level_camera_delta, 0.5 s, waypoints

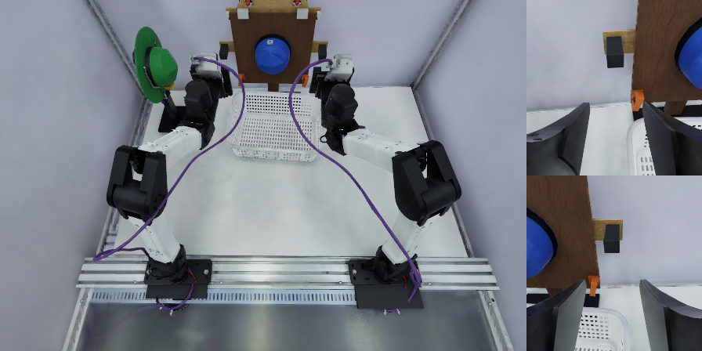R 172 564 648, 5 -17 98, 100 0 -5, 56. L -164 576 674, 9 -10 99, 100 2 -9, 55. Camera 842, -3 88 47, 100 4 0

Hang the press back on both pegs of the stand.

R495514503498500502501 L503500498500500497501
